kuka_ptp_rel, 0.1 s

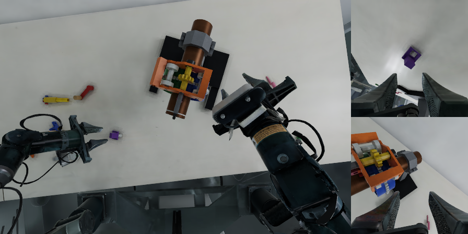R joints 31 80 -68 -22 40 -1, 364 -151 302, 74 14 -66, 51 -76 40, 50. L joints 17 102 -45 -44 60 -74, 259 251 79, 1 -61 -79, 85 43 -32, 44. Camera 296 -17 696, 2 1 -100, -5 -100 -1

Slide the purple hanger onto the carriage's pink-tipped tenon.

R: GRIP(49.5)
L: PTP_REL {A1 -0.29, A2 0.48, A3 -0.37, A4 0.31, A5 0.17, A6 3.58}
L: GRIP(45.0)
